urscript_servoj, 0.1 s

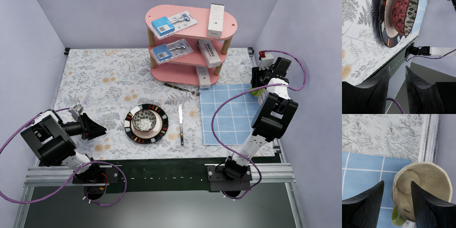R joints -28 107 77 -16 -22 -27, 449 -483 102, 75 4 -66, 12 -99 8, 42. L joints 40 88 42 -73 62 31, 179 270 101, 39 -82 -41, 19 -36 91, 24. Camera -186 -13 970, 46 -3 -89, -2 -100 2
servoj([-0.4819, 1.8694, 1.3414, -0.2802, -0.3910, -0.4787]) # right
rq_move(139) # right
servoj([0.6939, 1.5323, 0.7335, -1.2730, 1.0820, 0.5424]) # left
rq_move(189) # left

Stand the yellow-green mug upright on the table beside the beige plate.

servoj([-0.4807, 1.8672, 1.3326, -0.2831, -0.3909, -0.4763]) # right
rq_move(255) # right
rq_move(188) # left
